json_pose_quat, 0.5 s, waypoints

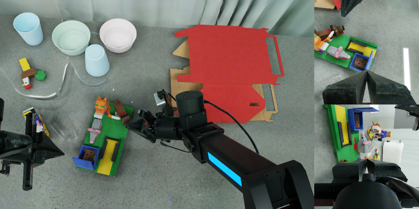R 423 9 126, 21 85 -49, 13 47 87, 0. L 344 174 155, 5 -65 -76, -99 -11 3, 0. Camera 168 6 853, 40 -9 -91, -2 -100 8
{"right": {"position": [0.423, 0.009, 0.126], "rotation": [0.056, 0.111, 0.855, 0.504], "gripper": 0.000}, "left": {"position": [0.344, 0.174, 0.155], "rotation": [0.241, 0.703, -0.621, 0.249], "gripper": 0.000}}

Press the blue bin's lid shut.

{"right": {"position": [0.426, 0.009, 0.128], "rotation": [0.061, 0.111, 0.851, 0.509]}, "left": {"position": [0.323, 0.139, 0.101], "rotation": [0.213, 0.682, -0.666, 0.214]}}
